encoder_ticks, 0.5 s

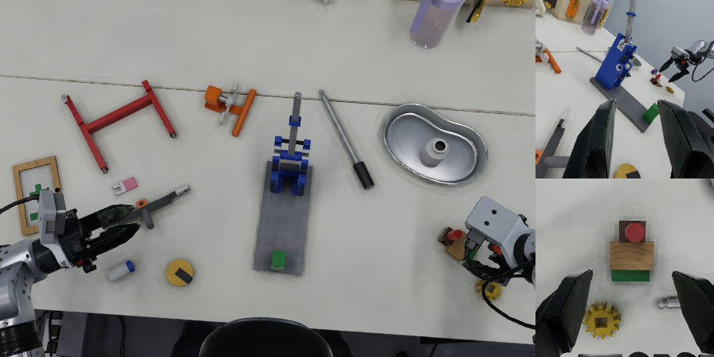R joints -26 -92 34 11 36 19 62, 241 -308 51, 21 33 -92, 83 -56 -1, 63. L joints 0 52 25 2 -56 40 -77, 238 201 139, 47 -88 -2, -76 -41 51, 33. Camera 68 2 925, 29 1 -96, 5 -100 0
1749,1005,2438,2170,2456,2260,2750,63,2052,2638,2331,2071,1412,2500,1172,33

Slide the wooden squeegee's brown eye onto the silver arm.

1729,1093,2463,2192,2403,2278,2713,64,2052,2638,2331,2071,1412,2500,1172,33
